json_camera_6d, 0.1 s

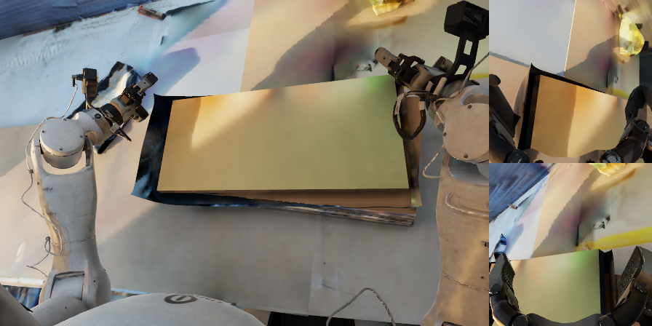R 300 -196 612, -13 -68 72, 94 14 31, 120. L -237 -178 816, 55 -59 60, 44 -40 -80, 120. Camera 754, -33 -38 -86
{"right": {"position": [0.300, -0.196, 0.612], "rotation": [0.311, -0.719, -0.622, 0.941, 0.142, 0.307], "gripper": 0.120}, "left": {"position": [-0.237, -0.178, 0.816], "rotation": [-0.708, -0.705, -0.040, 0.443, -0.399, -0.803], "gripper": 0.120}}

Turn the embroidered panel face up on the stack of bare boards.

{"right": {"position": [0.295, -0.198, 0.617], "rotation": [0.322, -0.722, -0.613, 0.937, 0.151, 0.315], "gripper": 0.120}, "left": {"position": [-0.234, -0.181, 0.818], "rotation": [-0.717, -0.696, -0.029, 0.428, -0.407, -0.807], "gripper": 0.120}}
